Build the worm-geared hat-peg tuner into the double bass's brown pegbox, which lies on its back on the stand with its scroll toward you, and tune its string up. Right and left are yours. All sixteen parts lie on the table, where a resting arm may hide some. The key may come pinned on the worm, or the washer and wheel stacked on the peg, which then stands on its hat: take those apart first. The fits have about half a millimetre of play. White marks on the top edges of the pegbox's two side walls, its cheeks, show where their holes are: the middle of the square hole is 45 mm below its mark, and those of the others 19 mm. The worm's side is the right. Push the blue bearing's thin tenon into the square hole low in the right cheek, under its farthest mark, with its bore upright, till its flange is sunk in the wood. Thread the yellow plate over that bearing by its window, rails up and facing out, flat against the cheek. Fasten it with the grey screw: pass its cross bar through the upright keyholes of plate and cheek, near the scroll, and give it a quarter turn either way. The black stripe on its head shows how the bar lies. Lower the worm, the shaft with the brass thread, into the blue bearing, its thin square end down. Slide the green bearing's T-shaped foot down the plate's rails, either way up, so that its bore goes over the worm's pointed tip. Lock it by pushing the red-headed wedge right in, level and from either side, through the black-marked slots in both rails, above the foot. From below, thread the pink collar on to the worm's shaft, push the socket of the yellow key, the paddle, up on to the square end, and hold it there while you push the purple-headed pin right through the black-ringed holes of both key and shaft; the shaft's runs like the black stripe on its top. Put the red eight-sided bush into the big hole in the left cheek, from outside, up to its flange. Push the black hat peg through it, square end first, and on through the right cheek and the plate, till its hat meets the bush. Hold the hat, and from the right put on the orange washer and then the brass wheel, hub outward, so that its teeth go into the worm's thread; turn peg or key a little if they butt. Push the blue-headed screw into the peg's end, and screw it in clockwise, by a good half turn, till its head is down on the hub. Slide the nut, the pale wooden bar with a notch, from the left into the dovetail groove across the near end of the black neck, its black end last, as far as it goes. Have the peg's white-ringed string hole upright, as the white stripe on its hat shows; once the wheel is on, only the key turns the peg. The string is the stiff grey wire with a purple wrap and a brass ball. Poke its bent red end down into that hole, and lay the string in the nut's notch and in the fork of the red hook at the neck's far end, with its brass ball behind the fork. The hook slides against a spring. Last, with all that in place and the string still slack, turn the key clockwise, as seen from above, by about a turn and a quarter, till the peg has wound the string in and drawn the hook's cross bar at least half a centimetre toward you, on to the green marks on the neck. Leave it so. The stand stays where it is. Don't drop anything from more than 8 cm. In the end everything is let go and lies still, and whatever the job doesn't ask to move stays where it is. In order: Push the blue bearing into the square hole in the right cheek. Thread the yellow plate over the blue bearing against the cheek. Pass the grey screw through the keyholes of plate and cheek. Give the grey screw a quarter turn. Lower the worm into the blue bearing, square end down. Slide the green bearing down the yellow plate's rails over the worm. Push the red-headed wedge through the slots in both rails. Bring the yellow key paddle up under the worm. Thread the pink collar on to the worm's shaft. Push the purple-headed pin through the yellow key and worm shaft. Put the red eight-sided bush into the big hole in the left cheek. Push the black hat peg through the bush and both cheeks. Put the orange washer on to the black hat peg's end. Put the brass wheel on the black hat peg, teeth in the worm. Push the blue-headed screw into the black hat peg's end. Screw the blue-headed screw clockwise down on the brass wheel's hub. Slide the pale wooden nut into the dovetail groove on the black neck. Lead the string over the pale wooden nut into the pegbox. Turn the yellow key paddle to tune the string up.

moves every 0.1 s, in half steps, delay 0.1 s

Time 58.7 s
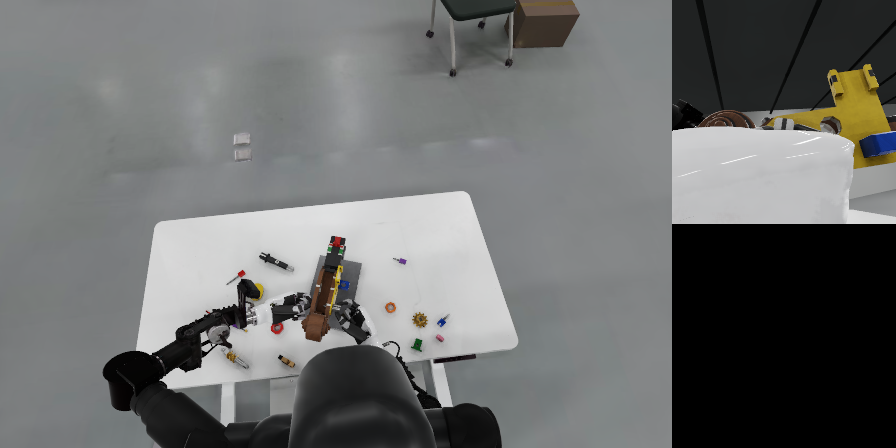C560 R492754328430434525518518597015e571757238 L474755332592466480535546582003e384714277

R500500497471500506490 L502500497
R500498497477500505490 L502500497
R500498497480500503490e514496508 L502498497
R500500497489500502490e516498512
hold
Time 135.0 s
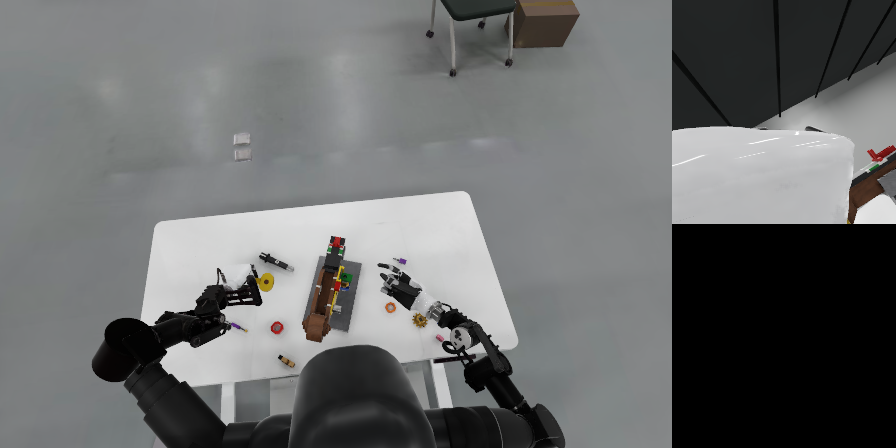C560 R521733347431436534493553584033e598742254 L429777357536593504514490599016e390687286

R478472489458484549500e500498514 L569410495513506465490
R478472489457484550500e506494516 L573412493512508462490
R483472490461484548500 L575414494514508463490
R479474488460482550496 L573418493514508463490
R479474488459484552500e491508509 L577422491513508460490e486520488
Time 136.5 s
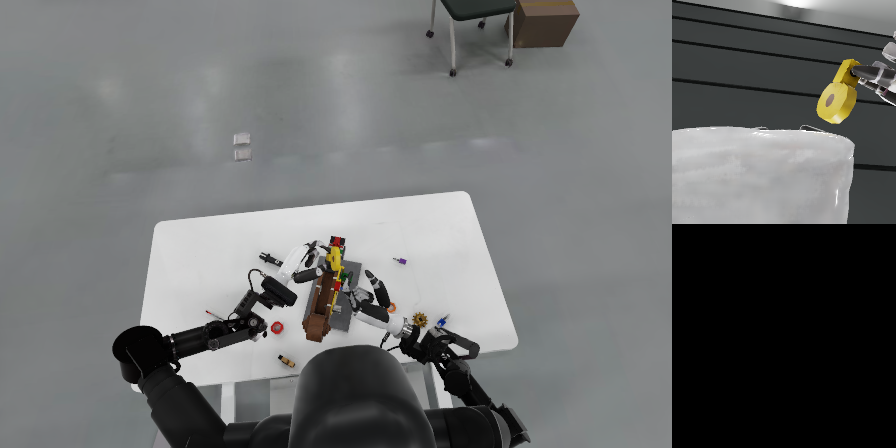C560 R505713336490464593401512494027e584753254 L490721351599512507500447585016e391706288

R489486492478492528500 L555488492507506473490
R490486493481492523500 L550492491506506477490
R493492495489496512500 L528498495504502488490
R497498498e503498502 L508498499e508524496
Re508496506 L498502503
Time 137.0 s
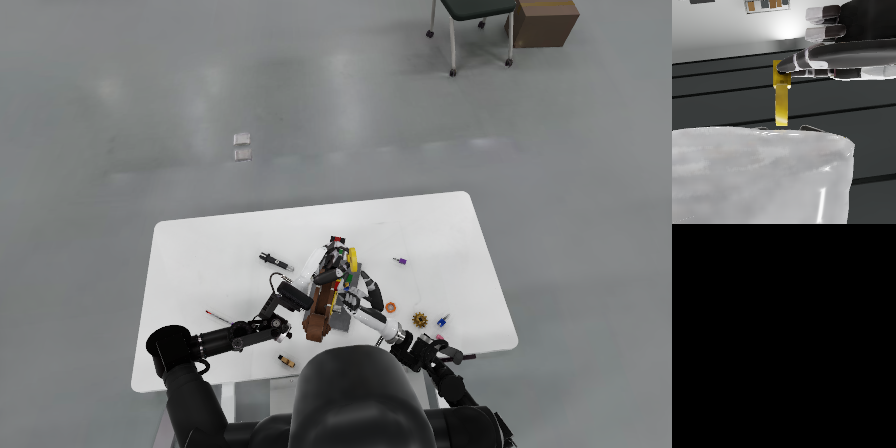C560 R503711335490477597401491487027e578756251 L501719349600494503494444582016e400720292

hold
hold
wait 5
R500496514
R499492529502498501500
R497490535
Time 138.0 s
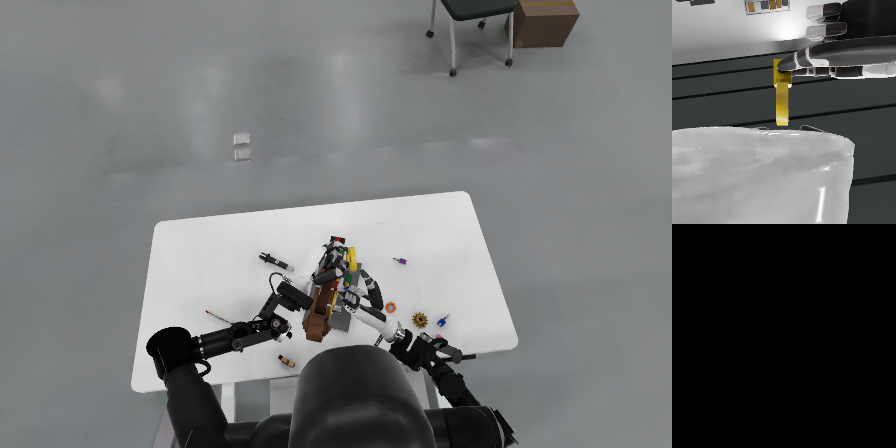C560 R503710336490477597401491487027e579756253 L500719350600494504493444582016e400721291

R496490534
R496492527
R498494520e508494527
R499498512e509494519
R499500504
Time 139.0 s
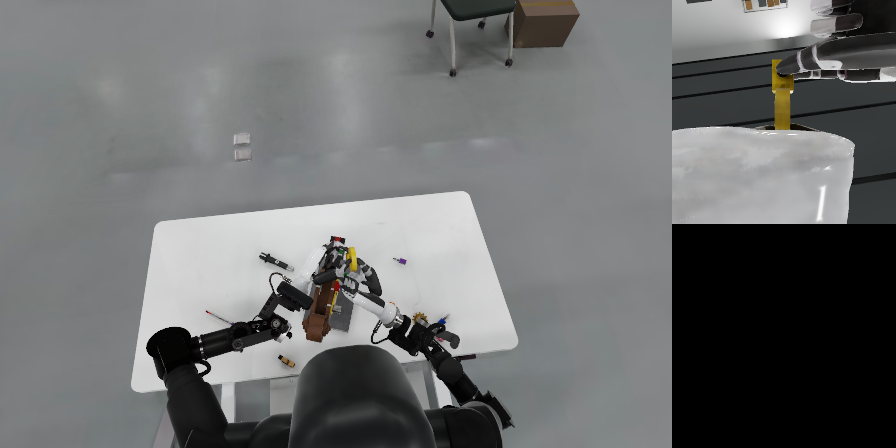C560 R502708343489476596401490486010e579755261 L500719350600494504493444582016e400721291

hold
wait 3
L501498498500500500517
L500498500500500500517
L500500500500500500510
hold
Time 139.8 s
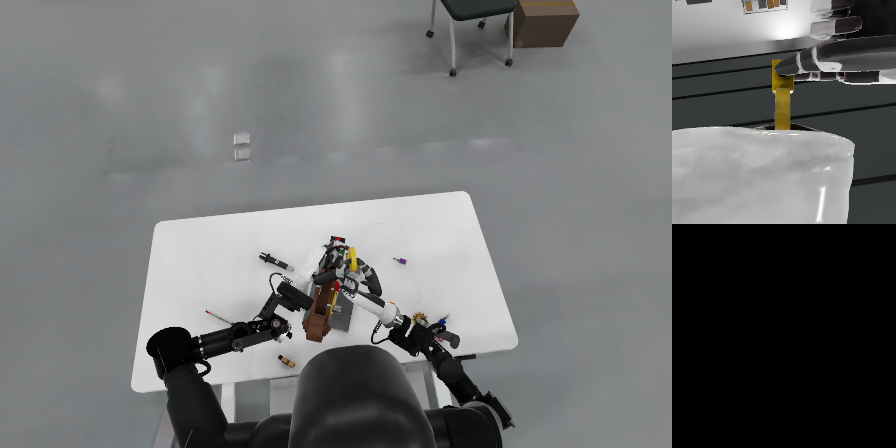C560 R502708343489477597401491486010e579755261 L500719350600494504493444582024e399721291

hold
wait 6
L480500498
L460502498
L450502499
L448504498e465516456
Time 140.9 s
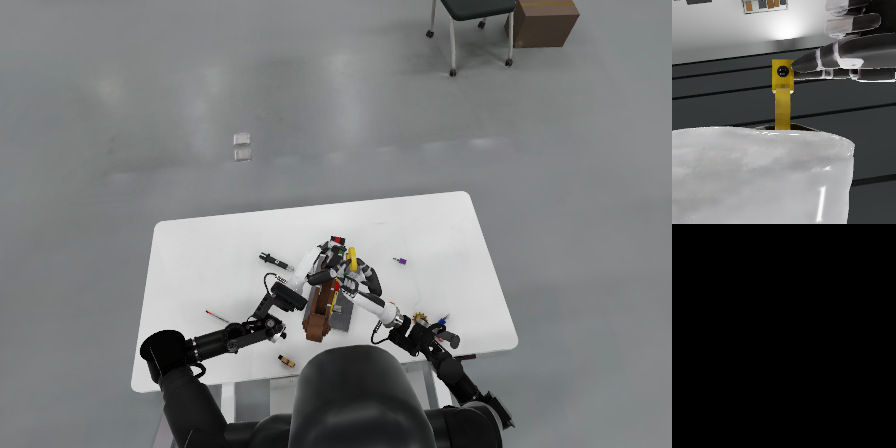C560 R502708343489477597401491486010e579755261 L496719350600494503494444582025e396721289

L467502499e479520468
L485508504
hold
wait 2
R496486502512504489494 L494502498500500497500
R495474504526506477494 L490502498
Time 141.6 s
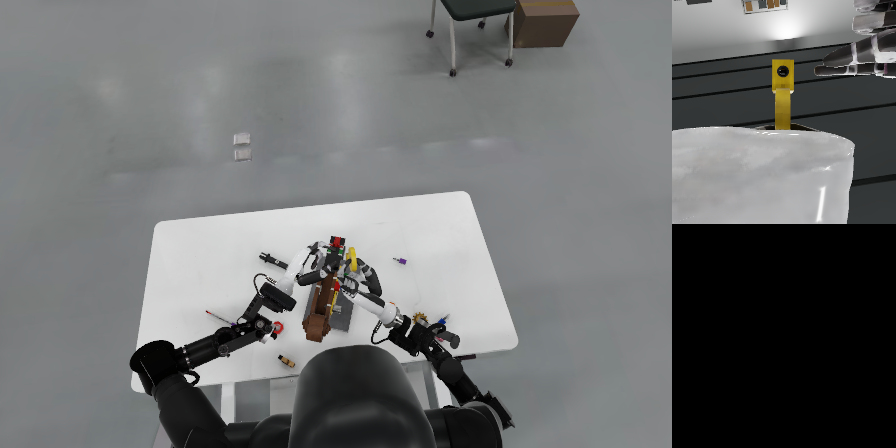C560 R502708343489475596401493487010e579754262 L490719349600494504493443582025e392723284

R493464503539508469494 L487502498499500494500
R490466503544510462494 L485500497e496526478
R490472507549514459494 L485502497501500496500e497532473
R490476507553516456494 L486506500499500494500
R490482507552516458494 L488504499499500494500
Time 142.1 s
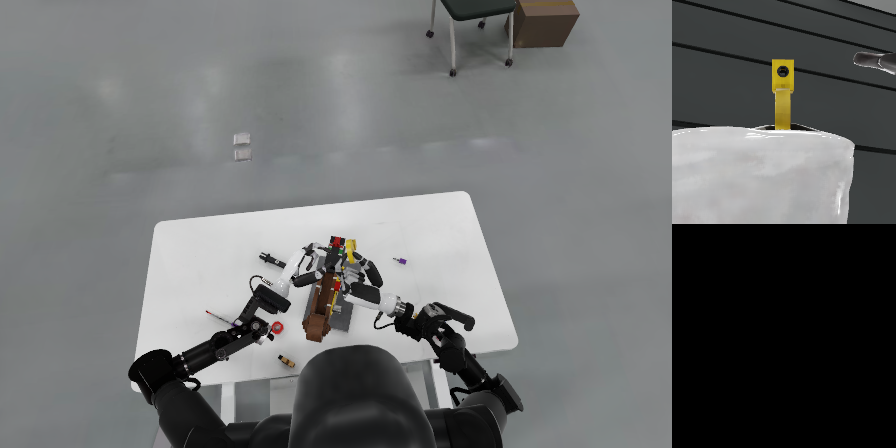C560 R500701344486445583404527501010e584749271 L487720349599490504492444582025e392727280

R489486505552516458494 L488500496
R491488506552516458494 L488500496499500494500e499522480
R491490506553516459494 L485500497499500494500e500526476
R490494507554518462494 L487506498499498494500
R490496507554518462494 L487506498499498494500
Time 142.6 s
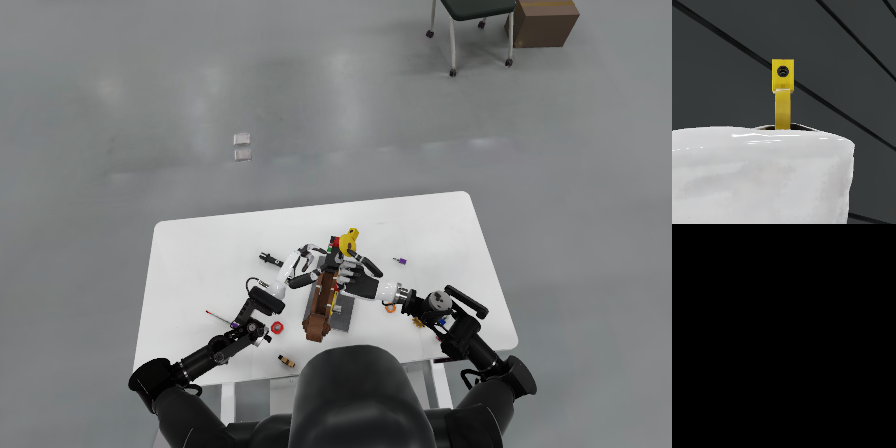C560 R497699345472422556420551531010e590741279 L484719348599486503490445583025e391730276

R491498506554518462494e523456526 L488500496
R493498507555518463494e522456525 L488500496501500496500
R494500508557518464494 L487500498501500496500e502520480
R491502509557518464494 L487502498501500496500e503524478
R490506507556518466494 L487506498499500494500
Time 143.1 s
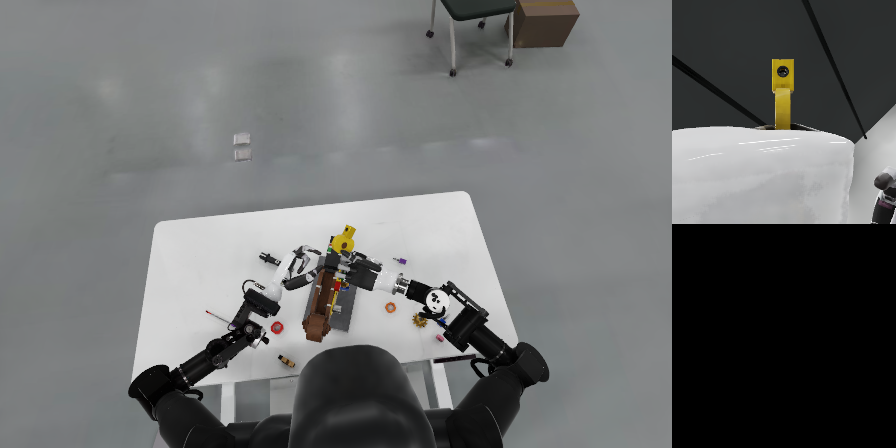C560 R494700346447417517449547572010e594732285 L481720348598482504487445583025e391733273

R491506506556518466494 L488502496499500494500
R491510506556516466494 L488500496499500494496
R491512506557514467494 L488500496
R491514506557514467494 L488500499501500496500e504516483
R491518509556516469494 L488500499e508520481
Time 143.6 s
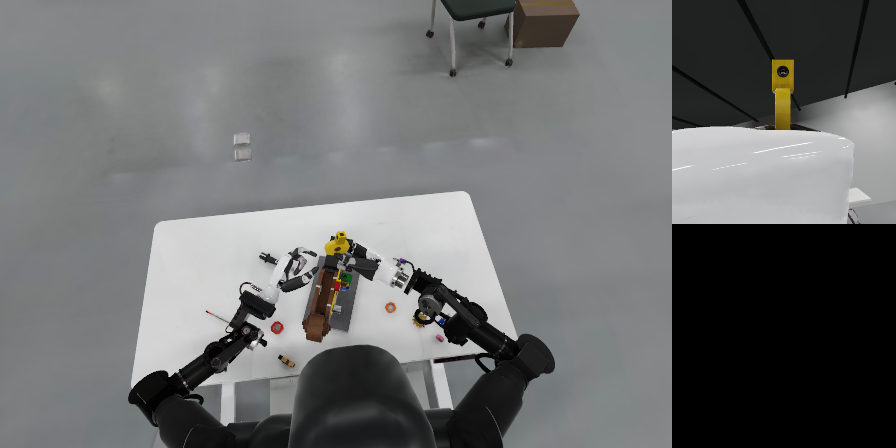C560 R491704347423437487472514595010e596727288 L478721347598479504485446583025e391735270

R491520509556514469494 L491504499499500494500
R491524506556512469494 L491502499
R491526509554512469494 L492500497
R491528509550512471494 L492498497501500496500
R494528508543508477494 L490500498e506514485
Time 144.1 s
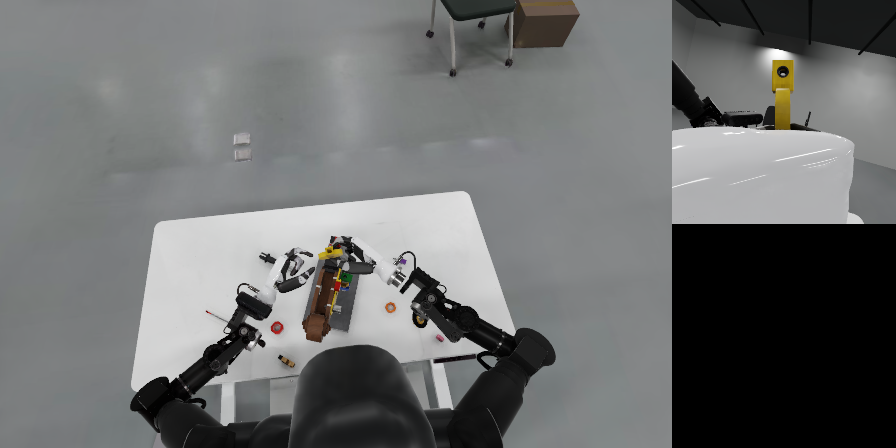C560 R488711348408470474481475595010e596724290 L476721347597476504484447583025e392738267

R495530507537506479494 L490500498e507518483
R495530507529506484494 L491504499498498496500
R495524504524506487494 L491502499
R498512503513504492494 L497500498
hold
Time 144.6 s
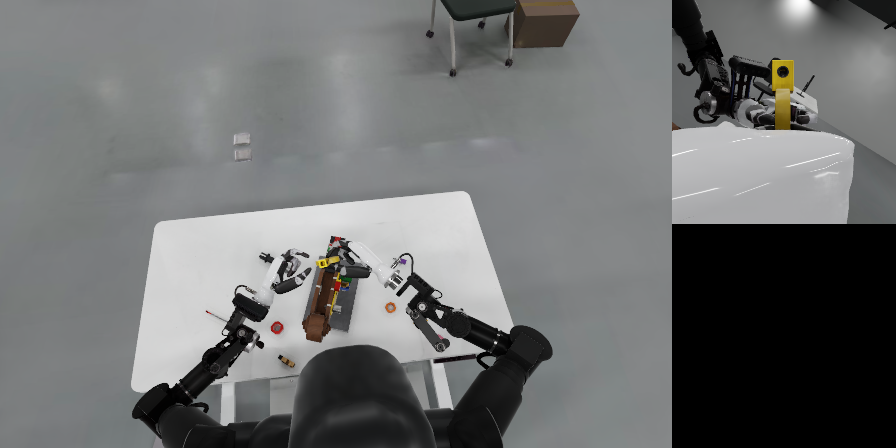C560 R487720349403497475480449584010e595724291 L474721347596474505482448583025e393740264

R500498503
hold
hold
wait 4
L516498499501502496500
L530494499500504493500
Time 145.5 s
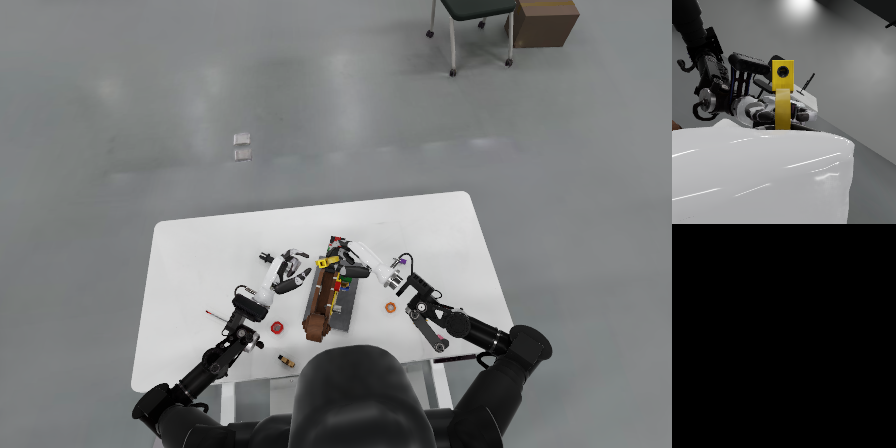C560 R487720349403498475480448583010e595724292 L474721346596473504482448583025e393740264

L537492499
L536490501
L529492501e523518506
L523492502e520516502
L510498502
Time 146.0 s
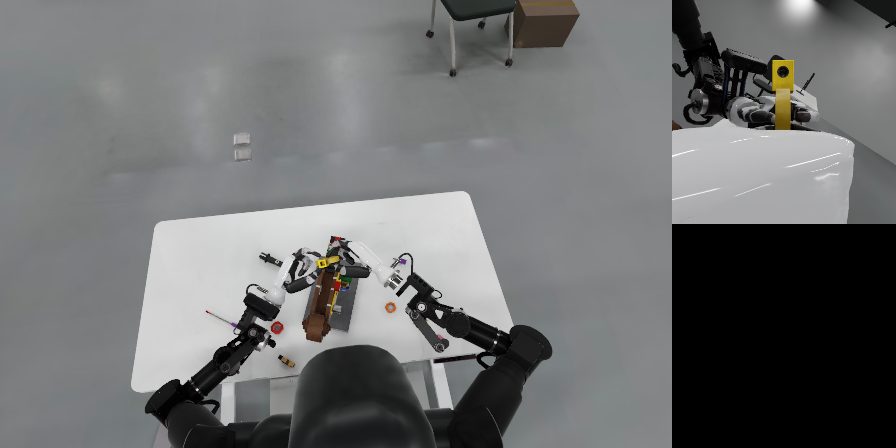C560 R487720349403498475480448583010e595724292 L482719346596471503482448583025e397744267

L504502501
L502502501500500500476
L502502501498500499476
L502502501500500500493
L502502501500500500493
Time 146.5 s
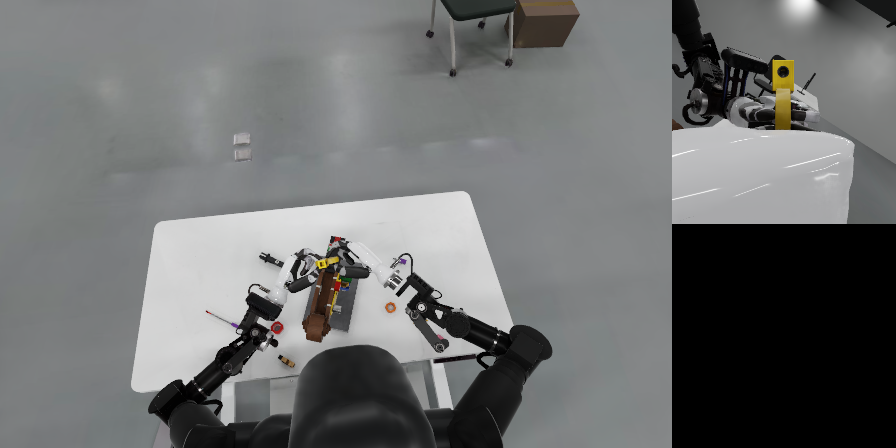C560 R487720349403498475479449583010e595724292 L483719346595470503481448583010e399745267

L502502501500500500493
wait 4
R500498500500500500521
R500498500500500500521
R500498500502500501512
hold
hold
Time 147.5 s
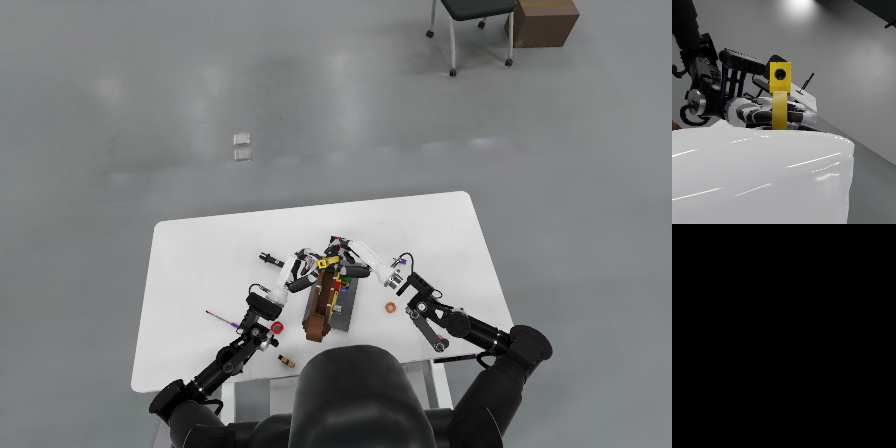C560 R487719349403498475480448583022e595723291 L483719347595470503481448583010e399745267

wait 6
R521502505
R540500509
R551504514
R551504514
R532504510
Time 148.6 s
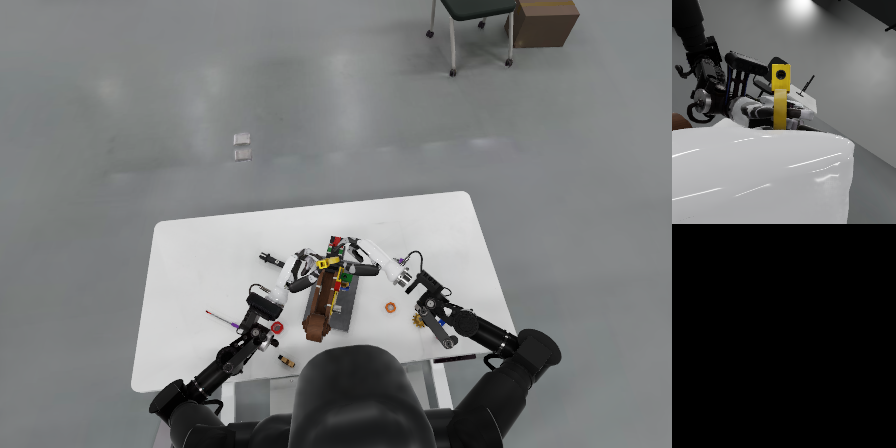C560 R493719350403497474480447583022e598722289 L483719346595470503481448583010e399745267

R511504505
hold
hold
R523522492501498488500 L486496502499498504493
R544544482503498478500 L472492505498496506493
R563562476506500467500 L464492506500496507493
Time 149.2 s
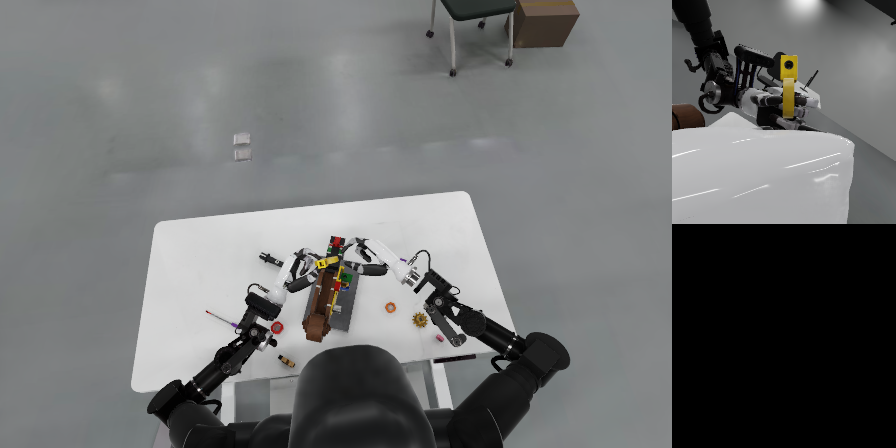C560 R498721350403500474478448582022e601720287 L482719346596471503481448583010e398744267

R574572471508498461500 L465494505500496507493
R585578470508498457506 L458494507499494509493
R591584469510498455506 L453492508498492510493
R590586466510498455507 L451490510498492513493
R590586466508498454506 L453490508499494512493
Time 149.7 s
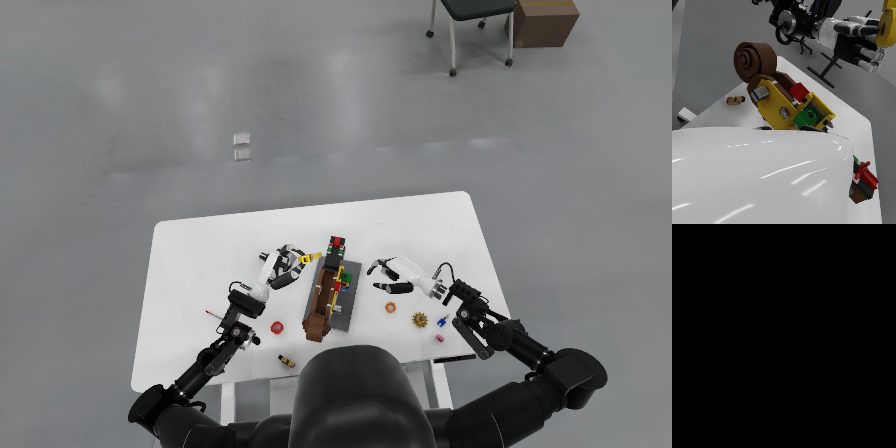C560 R516739343410535473458452577025e610709275 L472716348597477508481447583010e391739263

R590582466508498454506 L447490509499494512493
R590582466510498455505 L444490510498492513493
R589582465508498457506 L443488508498490513493
R587582463508498457506 L443488508498492513493
R587582463510500455507 L447490509498492513493
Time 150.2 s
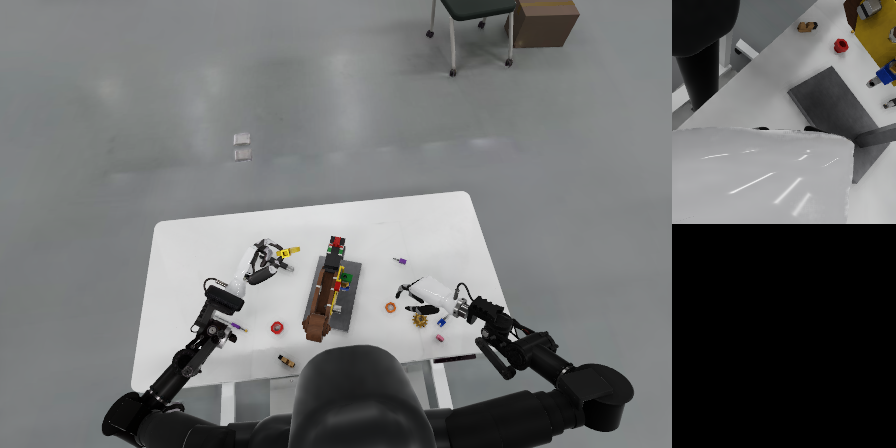C560 R538762334433570475439467572032e614698266 L459712350598487514481446582010e383730259

R585582462508500457505 L449492510499492512493
R580580463507498459506 L453492508499494512493
R579576465506498460505 L450490509499494512493
R569568468505498465500 L455490508500494510493
R561562472506500467500 L459492506499494509493
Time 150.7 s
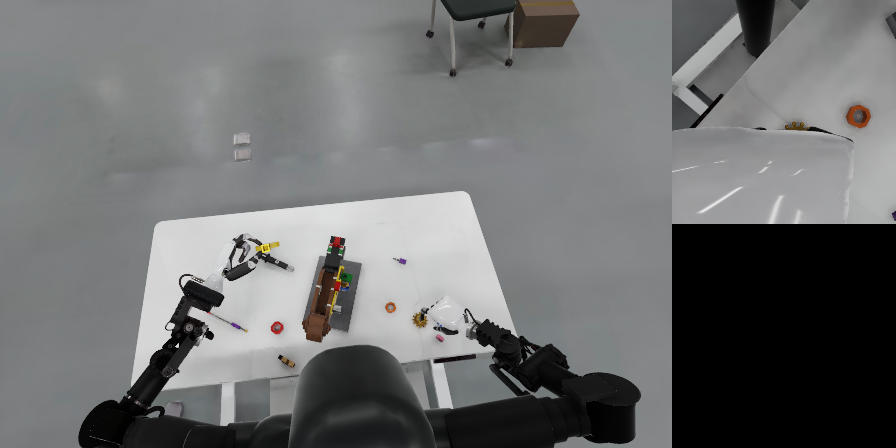C560 R561785324470594482427490568037e615695261 L445709353598497520482444581010e378720255

R551552477506500475500 L462492505499494509493
R542544478505498479500 L461492507500494510493
R524526487501500488500 L477496505499496504493
R503508495 L492498501
hold
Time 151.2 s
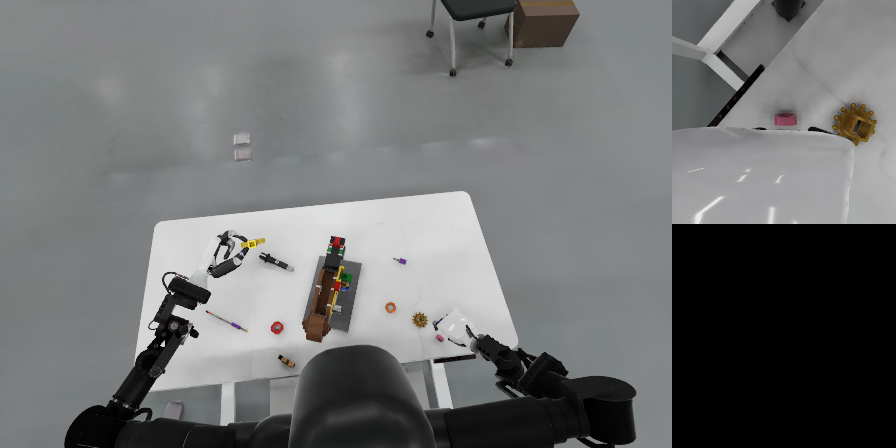C560 R572795319488598486426501567038e615696261 L438708354597503524481444581010e376715252

hold
hold
R499514502
R498530499
R498536496
R496534495
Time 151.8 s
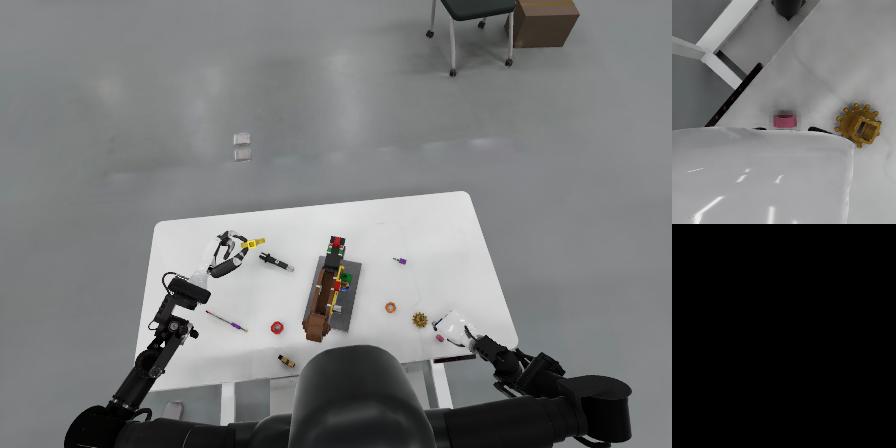C560 R572799320488598486426501567038e615699262 L438708354597503525481444581010e376715252

R497526498
R497522498
R498512499
R500504497
R501502498500500500460
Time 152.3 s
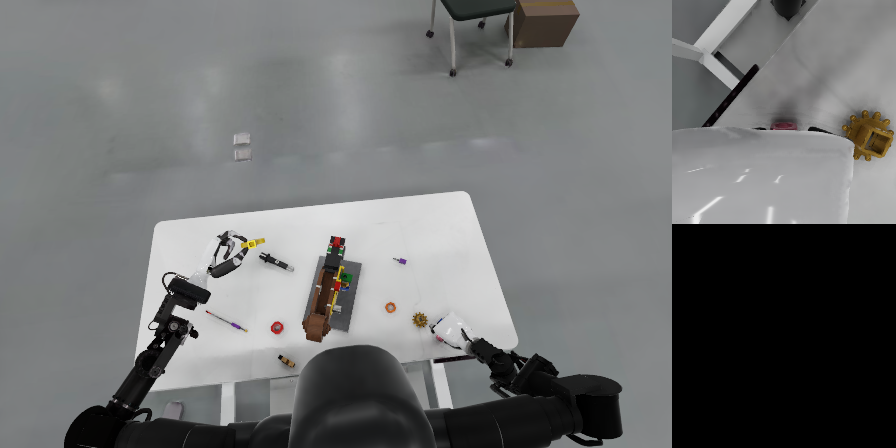C560 R571804319488598486426501567038e614704263 L438708354597503525481444581010e376715252

R501502498500500500460
R501502498500500500481
R501500498500500500481
R503500500500500500481
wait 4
R496474502499502502490
R489446505499502504490
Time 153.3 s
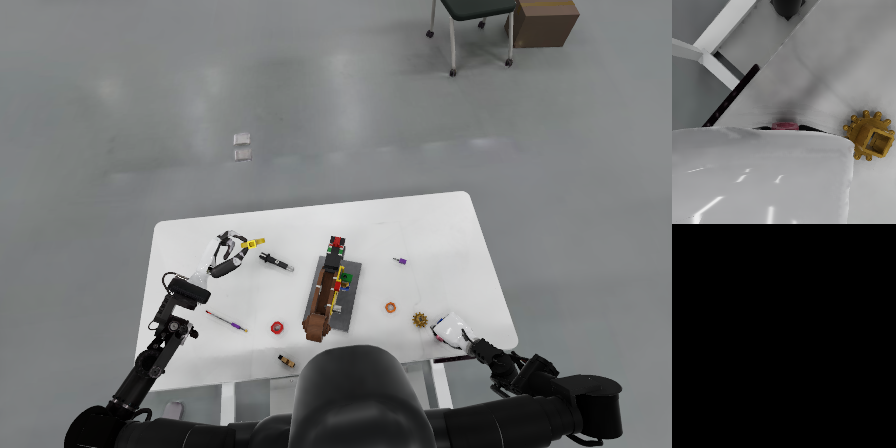C560 R571803319487598485426501567022e614704263 L438708354597503525481444581010e376715252

R451450524495510521490
R420472537487520535490
R394478540485522546490
R386478540485522553490
R401476536486520551490
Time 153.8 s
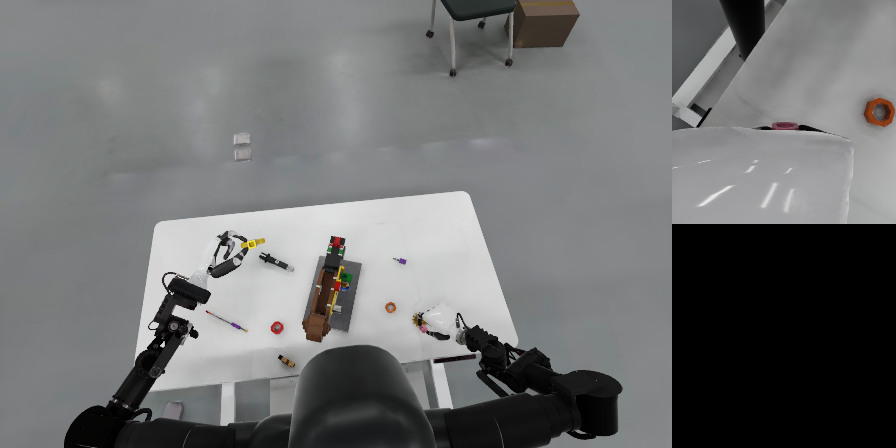C560 R555794325458589480439490579022e614705265 L438708354597503525481444581010e376715252

R412474531487518547490
R427476527488516541490
R437476524491514537490
R465486515495508521490
R487498501
